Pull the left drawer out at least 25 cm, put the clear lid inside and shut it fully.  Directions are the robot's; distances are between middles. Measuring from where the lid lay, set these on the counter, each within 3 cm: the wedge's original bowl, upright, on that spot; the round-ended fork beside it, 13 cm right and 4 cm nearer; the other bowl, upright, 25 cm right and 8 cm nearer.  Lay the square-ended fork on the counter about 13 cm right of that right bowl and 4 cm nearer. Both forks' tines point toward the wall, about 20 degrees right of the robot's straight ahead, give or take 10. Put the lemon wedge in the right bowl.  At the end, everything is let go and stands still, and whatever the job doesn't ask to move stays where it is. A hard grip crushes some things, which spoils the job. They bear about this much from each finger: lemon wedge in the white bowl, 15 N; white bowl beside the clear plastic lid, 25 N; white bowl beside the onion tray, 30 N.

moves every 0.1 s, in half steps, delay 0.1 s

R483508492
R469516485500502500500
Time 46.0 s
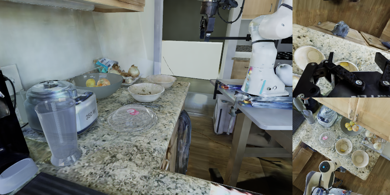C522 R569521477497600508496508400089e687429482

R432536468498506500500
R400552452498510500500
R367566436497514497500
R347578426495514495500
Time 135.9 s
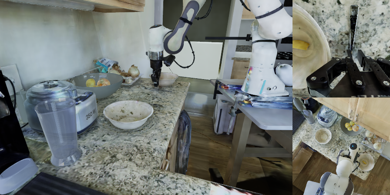C522 R516585521505599514465514407020e597441493

R480412382489488502500
R474452354485486503500
R470488337483486502505
R467508332483486502505
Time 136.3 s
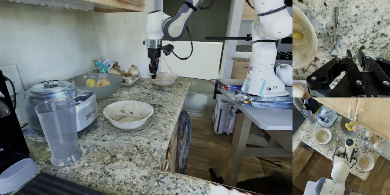C522 R511573500501600509473509404023e603436489

R460514337484488500507
R451514339485490501500
R449532355487494501500
R450550369490498500500
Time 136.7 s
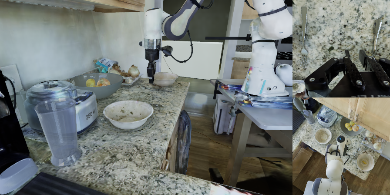C522 R506572479500600504481504402028e601438485

R461562401492502498500
R467564429492504498500
R475550457494506499500
R479534477496506501500
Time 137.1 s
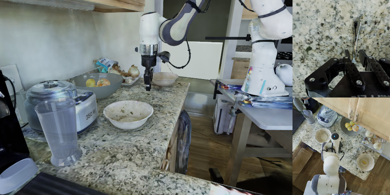C522 R503579467501600502483502402028e597442481

R481520485495506503500
R484512488495506503500
R486510489495506503500
R489512487495506503500
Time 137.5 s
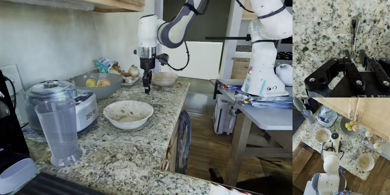C522 R502580467501600502482502402028e595443481

R490512489
R494512492
R495508497
R498502501
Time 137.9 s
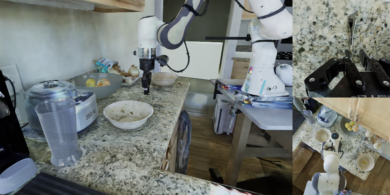C522 R501582465500600500480500402028e594444481

hold
R500496502
hold
hold
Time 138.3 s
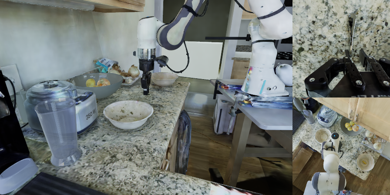C522 R501582465500600500480500402028e593445481

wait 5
R496514501500498498492
R489532502500498498492
R484552500500496498494
R479568501
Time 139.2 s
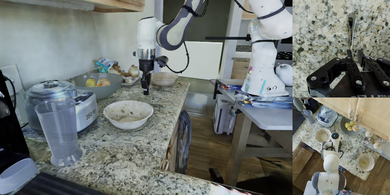C522 R500585465501600500480500402020e591447480

R480572499
R482570500
R484558500
R485546501
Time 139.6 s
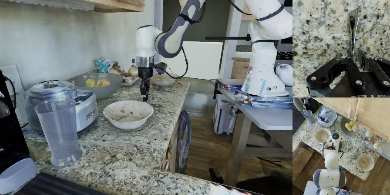C522 R500593465501600500479500402021e588451480

R487530501
R489518504
R489510504
R491506504
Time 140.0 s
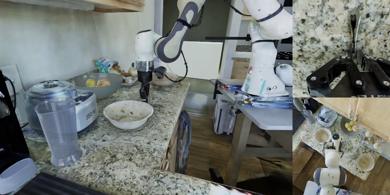C522 R499596465501600499479500402021e586453480

R491506502
R493508503
R493508503
R495506503
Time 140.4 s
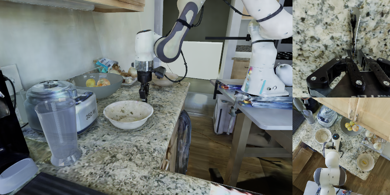C522 R498596465501600499480500402021e586454480

R495504503
hold
hold
hold
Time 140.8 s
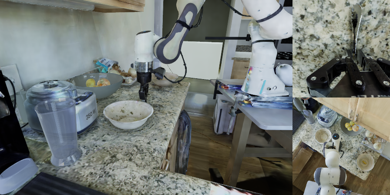C522 R498597465501600500481500402021e585454480

hold
hold
hold
R502500500500500500479
R502500500500500500479
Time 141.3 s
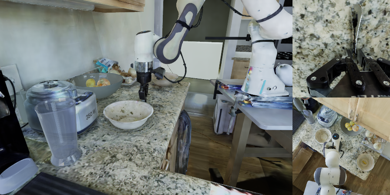C522 R498597465500600500482500402013e585454480

R502500500500500500481
R502500500500500500492
R502500500500500500493
R502500500500500500493
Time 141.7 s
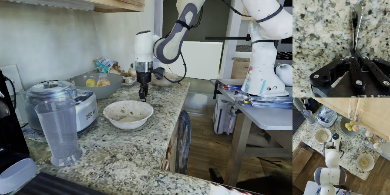C522 R498596465500600500482500402007e585454480

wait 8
R502484500
R502468500
R502468500
R504470501
R508476500
R512482501
R512486501
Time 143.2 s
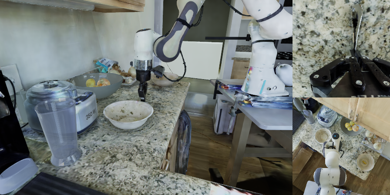C522 R497594465499600500482500402007e586453480

R512486501
R510486500
R508488500
R506492499
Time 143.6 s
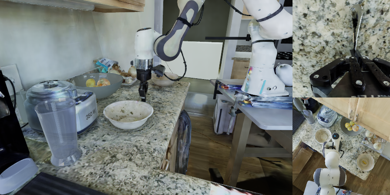C522 R498593465500600500482500402007e587452480

R502498499
hold
R499504498
R499504498
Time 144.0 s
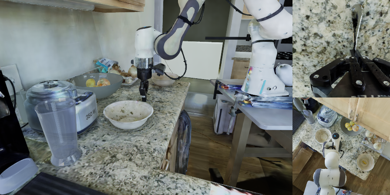C522 R498592465501600500482500402007e587451480

R499504498
R499504498
R499504498
R497502497
R497502497
R496502499
R498502500
R496502491500510500493
R496502481500518500493
R497510470500528500493
R495516460500536502493
R494524466500528502493
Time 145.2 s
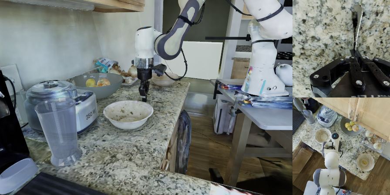C522 R499593463501600500473500404007e587452479

R491530477501518502493
R486526491501512502493
R482518498501508504493
R480510499501506504493
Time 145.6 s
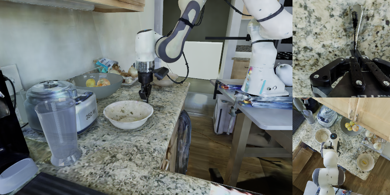C522 R500596460502600500467500406007e586453478

R480506499501506504493
R482504498501506504493
R482504498501506504493
R486504497
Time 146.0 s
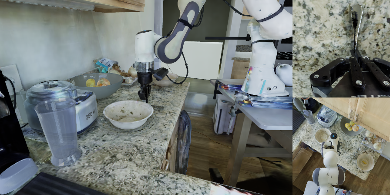C522 R499596460501600500465500406007e586454477

R491504496
R495504497
hold
hold
